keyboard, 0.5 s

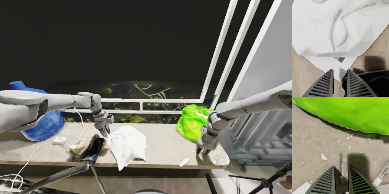R 386 711 409, 0 100 1, 98 0 -20, 29. L -308 660 542, 7 100 3, -18 4 -98, 30. Base. Camera 732, 0 50 86, 100 0 0

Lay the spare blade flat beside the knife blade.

R> f3 x13
